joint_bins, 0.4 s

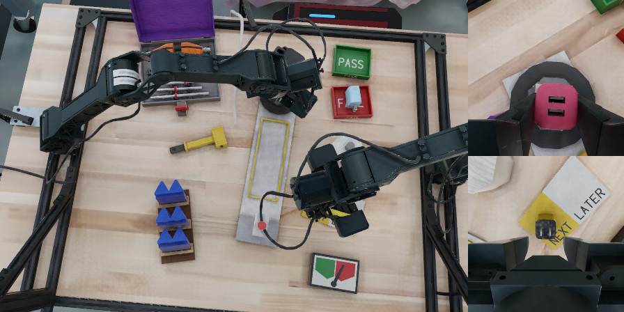R joints 18 98 71 -63 0 -6, -94 -175 89, 0 0 -100, -91 -42 0, 42. L joints 12 138 118 -50 -21 -41, 173 -63 61, 41 -25 -88, -54 -84 -1, 32. Camera -258 27 964, 26 2 -97, 8 -100 0

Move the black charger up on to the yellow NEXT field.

128 128 128 128 128 128 133 128 128 127 129 128 128 142
